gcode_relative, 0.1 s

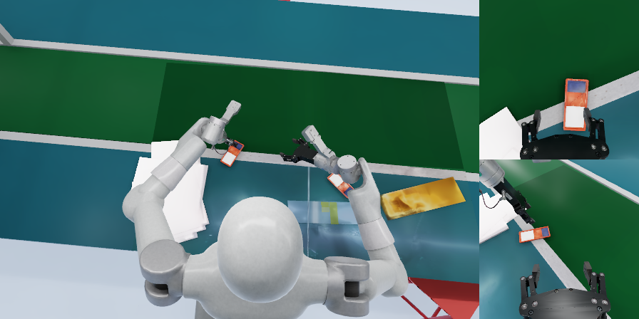R 486 -133 199, 51 67 -54, 79 -62 -1, 71. L 552 120 93, 32 -12 -94, -38 -93 -1, 71. Camera -30 51 1308, 38 0 -92, 5 -100 2

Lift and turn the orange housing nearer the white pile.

T1 G91 G1 X-1.2 Y0.9 Z0.5 A-0.3 B-0.2 C0.6 S70.6
T2 G91 G1 X1.1 Y-2.1 Z0.3 A0.5 B0.1 C-0.4 S70.6
